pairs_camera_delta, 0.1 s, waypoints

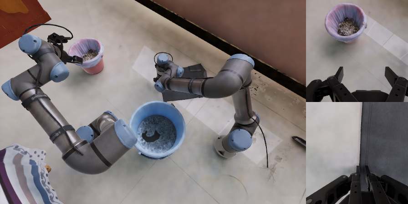R 69 -148 1293, 2 43 90, 99 -10 3, 13. L -453 -225 892, 4 -3 100, 100 2 -4, 88. Camera 1126, -1 -43 -90

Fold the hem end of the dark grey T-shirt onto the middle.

R: position x=+0 y=-1 z=+1 rotation rx=+0.1 ry=-0.5 rz=-0.7 grip=-13
